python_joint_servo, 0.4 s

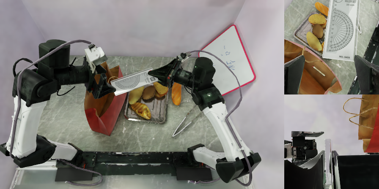R joints 19 66 74 -15 -42 83, 254 -68 431, 48 87 -8, 1 -9 -100, 9. L joints -33 80 126 -75 28 15, 203 97 458, 42 -80 -42, -89 -46 -1, 86. Camera -166 -12 971, 51 -3 -86, -1 -100 3
right.servo_j([0.328, 1.147, 1.289, -0.262, -0.736, 1.444])
right.gripper.move(0.009)
left.servo_j([-0.573, 1.399, 2.203, -1.310, 0.488, 0.263])
left.gripper.move(0.086)

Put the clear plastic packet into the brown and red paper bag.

right.servo_j([0.351, 1.174, 1.386, -0.390, -0.696, 1.271])
right.gripper.move(0.003)
left.servo_j([-0.372, 1.293, 2.094, -1.268, 0.478, 0.221])
left.gripper.move(0.087)
